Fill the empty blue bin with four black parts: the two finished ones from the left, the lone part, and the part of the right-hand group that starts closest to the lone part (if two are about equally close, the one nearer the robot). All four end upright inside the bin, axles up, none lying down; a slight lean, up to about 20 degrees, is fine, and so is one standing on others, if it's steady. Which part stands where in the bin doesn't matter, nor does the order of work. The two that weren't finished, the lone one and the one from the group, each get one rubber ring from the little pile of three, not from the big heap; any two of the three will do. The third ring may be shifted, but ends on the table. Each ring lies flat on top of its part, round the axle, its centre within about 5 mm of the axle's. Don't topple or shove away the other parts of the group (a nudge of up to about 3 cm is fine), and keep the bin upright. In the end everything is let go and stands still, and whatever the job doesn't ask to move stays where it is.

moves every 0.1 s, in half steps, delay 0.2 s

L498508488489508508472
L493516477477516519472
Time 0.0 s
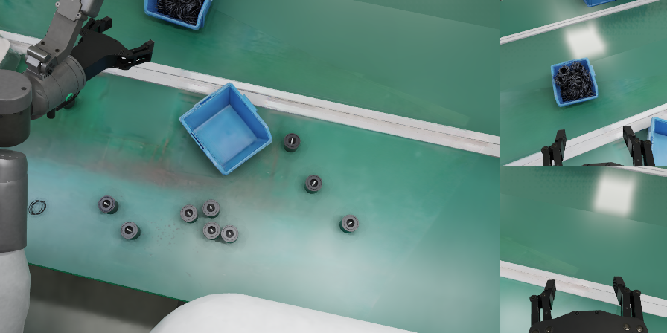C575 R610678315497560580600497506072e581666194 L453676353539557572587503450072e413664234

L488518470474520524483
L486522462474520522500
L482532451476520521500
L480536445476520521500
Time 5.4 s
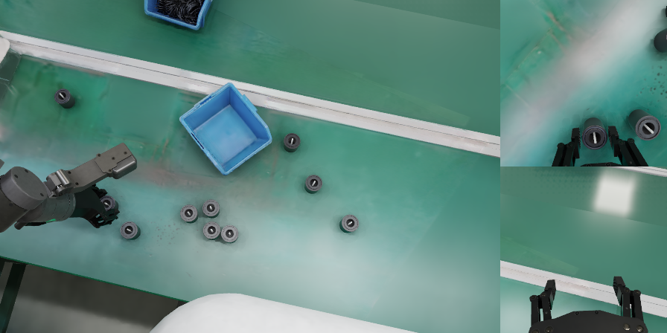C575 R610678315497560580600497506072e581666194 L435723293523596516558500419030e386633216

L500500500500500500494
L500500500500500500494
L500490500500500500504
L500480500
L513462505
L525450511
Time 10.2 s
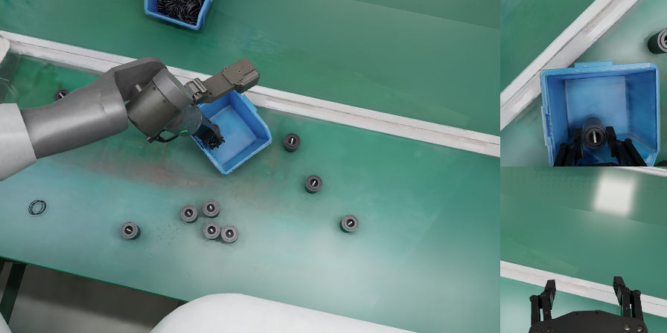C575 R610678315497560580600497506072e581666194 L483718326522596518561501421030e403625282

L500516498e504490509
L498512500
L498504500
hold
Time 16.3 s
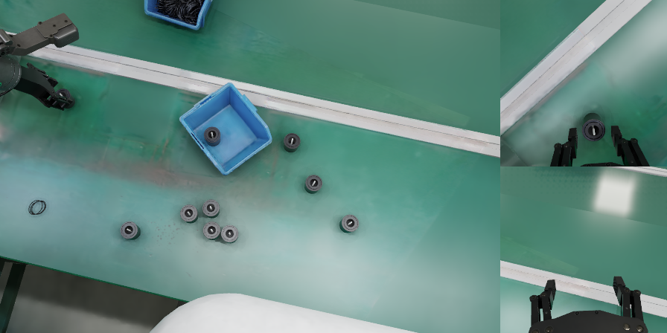C575 R610678315497560580600497506072e581666194 L409719345521596517563500422043e388610269

L500514498
L500514498
L500512500
L500506500
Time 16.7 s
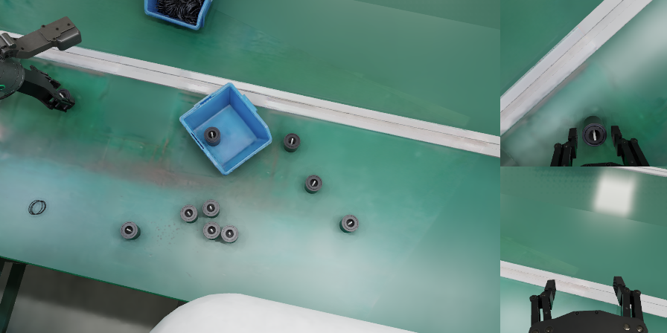C575 R610678315497560580600497506072e581666194 L409722345521596517563500422043e388611270

hold
hold
hold
L500500500500498500481
L500500500500498500481
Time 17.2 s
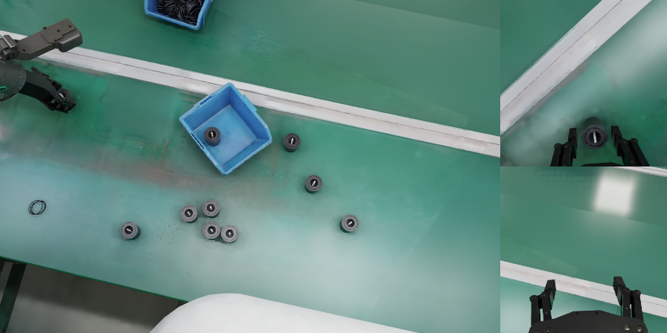C575 R610678315497560580600497506072e581666194 L409723345521596517563500422043e389611270

L500500498500500500488
L500500500500500500494
L500500500500500500495
L500500500500500500495
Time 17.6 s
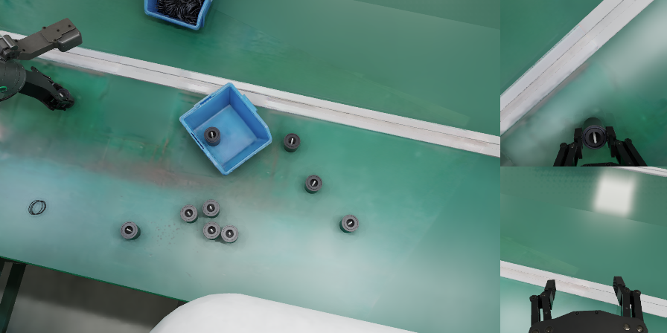C575 R610678315497560580600497506072e581666194 L409723346521596518563500423030e389611270

L500490500500500500505
L500480500
L518462498502506500500
L536448497502510500500
L556452493502512498500
L566460492502514500500
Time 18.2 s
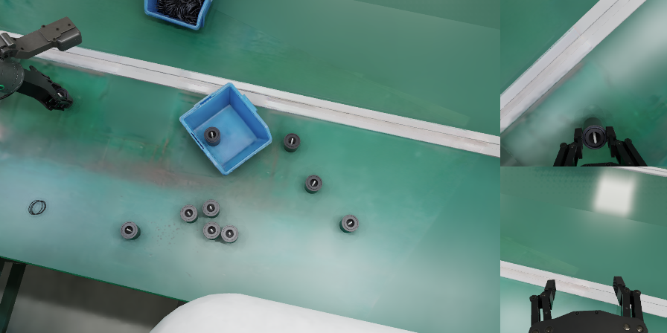C575 R610678315497560580600497506072e581666194 L411718344521596516562500421030e387610268

L565468489502514500500
L567470490502512500500
L565474489502512500500
L569476490502514498500
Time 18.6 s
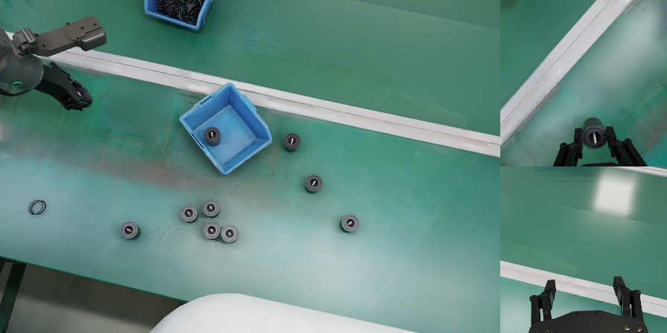C575 R610678315497560580600497506072e581666194 L423711341523596514554500416030e386607267

L571478487502514500500
L573480487502514500500
L571480487502514500500
L571482487502514500500e511514514
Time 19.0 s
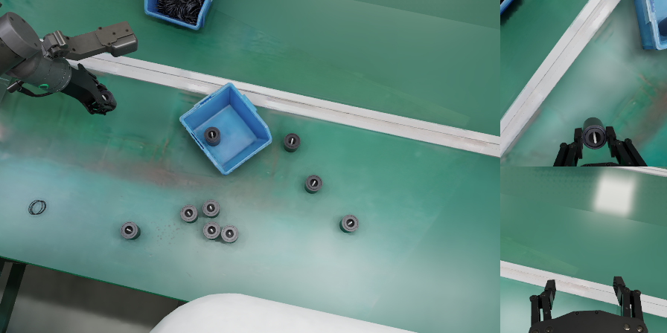C575 R610678315497560580600497506072e581666194 L439707337524596512545500411030e387607268

L573484487502514500500e511518516
L574488483500514498500
L572490483500514500500
L572490485500514500500
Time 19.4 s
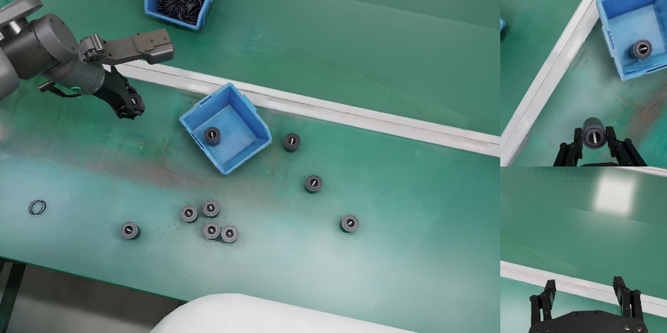C575 R610678315497560580600497506072e581666194 L451704334525596511538500408030e389609271

L572488485502514498500
L571490487502512498500
L565492487500512500500
L557494488500510500500
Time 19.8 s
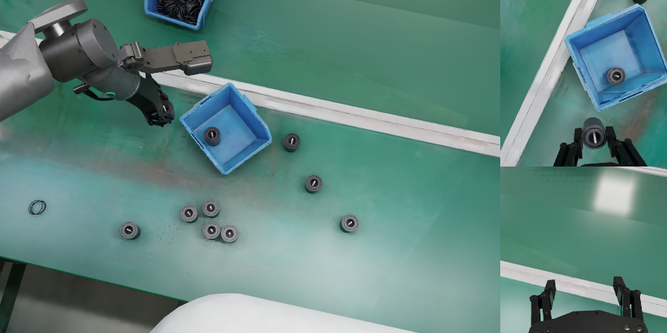C575 R610678315497560580600497506072e581666194 L466703330526596508528500404030e394611277

L545494493502508500500
L528494496
L522500496500506500500
L524504497500506500500
